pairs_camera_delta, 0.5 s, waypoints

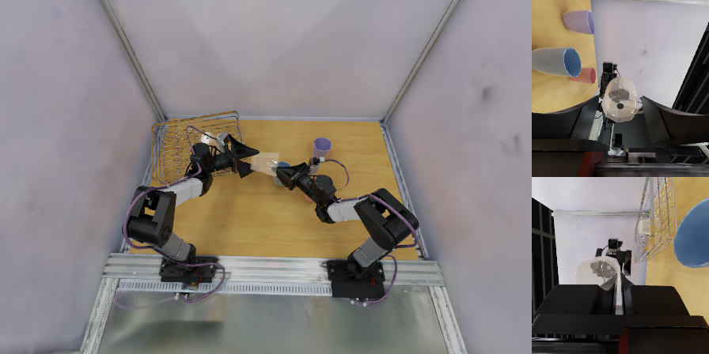R 38 -29 885, -69 -65 32, -7 50 86, 6. L -38 -63 864, 92 -32 22, 1 -56 -83, 86. Camera 945, 0 -52 -86

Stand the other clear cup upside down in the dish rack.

R: grip=-6 | L: position x=+3 y=+0 z=-1 rotation rx=+0.0 ry=-0.2 rz=-0.4 grip=-52
